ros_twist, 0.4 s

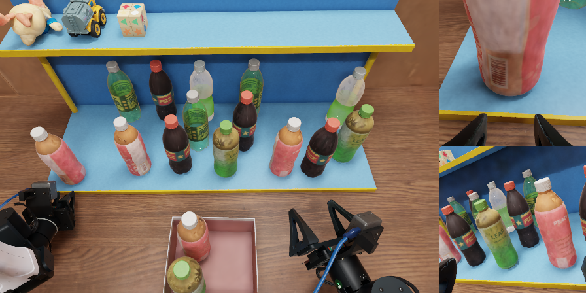R 235 -197 207, 95 31 0, 30 -90 -32, 93. L 355 381 43, 91 0 -41, 1 -100 2, 35. Camera 24 -21 741, 56 0 -83, -2 -100 -1

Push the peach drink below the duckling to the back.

right_twist: {linear: {x: 0.000, y: 0.000, z: 0.000}, angular: {x: 0.00, y: 0.00, z: 0.00}}
right_gripper: {position: 0.093}
left_twist: {linear: {x: 0.001, y: 0.002, z: 0.003}, angular: {x: 0.00, y: 0.00, z: 0.00}}
left_gripper: {position: 0.035}
